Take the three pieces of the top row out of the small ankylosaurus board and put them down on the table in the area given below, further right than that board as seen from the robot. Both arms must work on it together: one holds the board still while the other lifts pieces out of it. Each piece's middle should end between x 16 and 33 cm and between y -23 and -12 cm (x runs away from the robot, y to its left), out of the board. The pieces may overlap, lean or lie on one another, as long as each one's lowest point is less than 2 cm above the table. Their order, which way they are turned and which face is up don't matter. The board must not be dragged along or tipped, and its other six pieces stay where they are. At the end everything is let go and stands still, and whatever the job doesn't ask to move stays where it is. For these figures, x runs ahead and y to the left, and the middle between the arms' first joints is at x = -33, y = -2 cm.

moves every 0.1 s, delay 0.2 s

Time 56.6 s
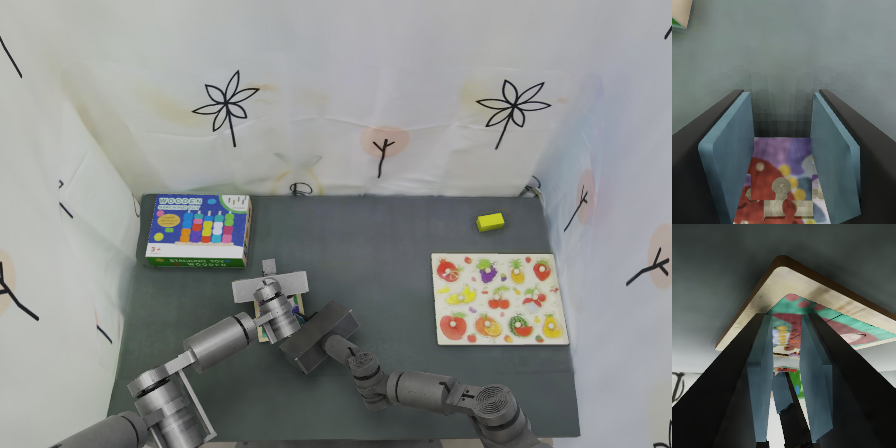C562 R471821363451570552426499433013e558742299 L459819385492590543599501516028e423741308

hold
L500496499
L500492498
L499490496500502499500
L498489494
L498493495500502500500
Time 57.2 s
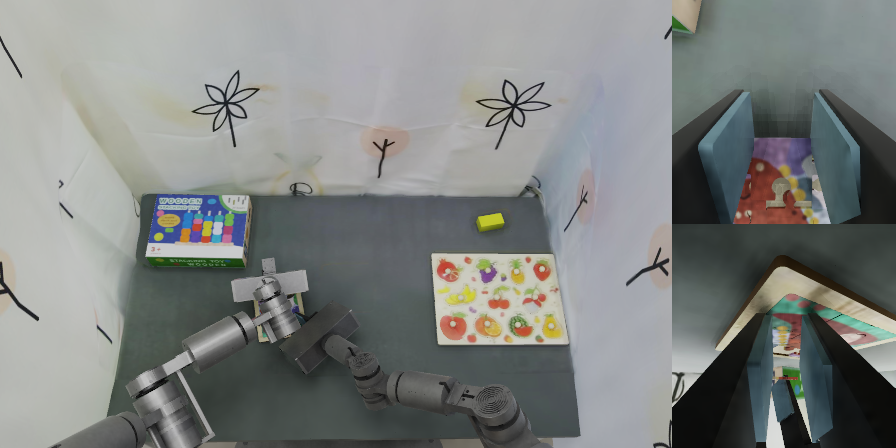C562 R471821363451570552426499433013e558742299 L459817385493590543599501515028e422742308

L499494493500503500500
L498493490500504500500
L498494489500504500500
L498496492
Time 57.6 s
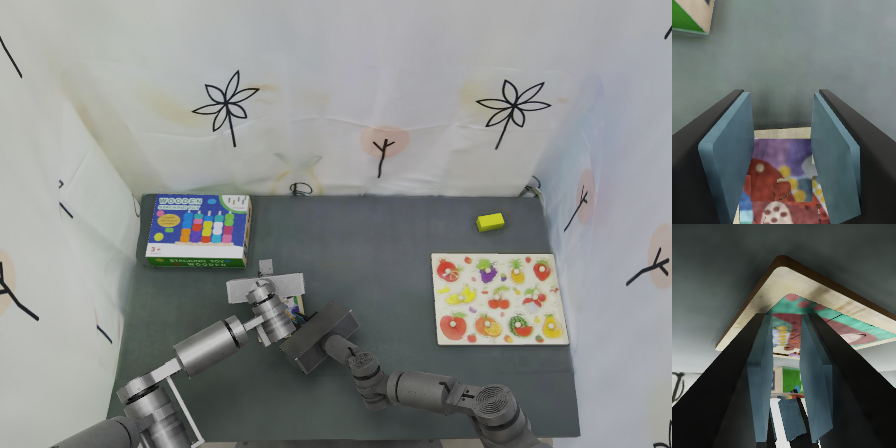C562 R471821363451570552426499433013e558742299 L458813382495590543599501511028e417745306

L499497491500503500500
L499496488500505500500
L498496487500505499500
L497497487500505500500e493512487
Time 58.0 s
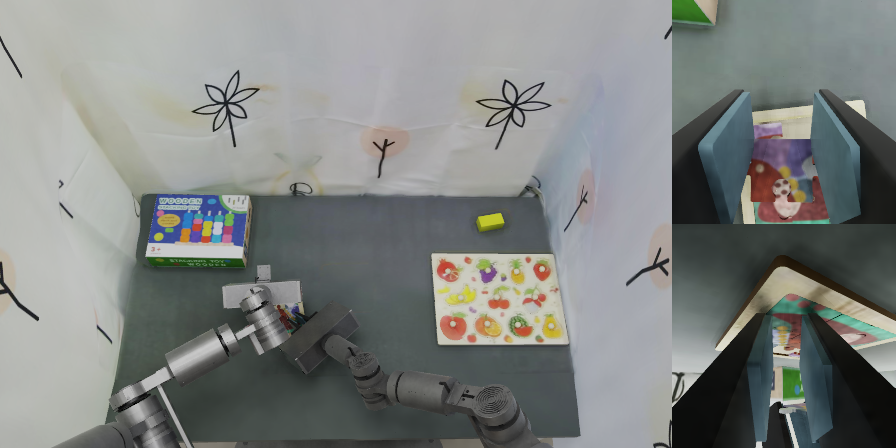C562 R471821363451570552426499433013e558742299 L457811378497590543600501506028e413749304

L498498492e500508490
L500499491500502499500
L499498488500504499500
L498498486500505500500
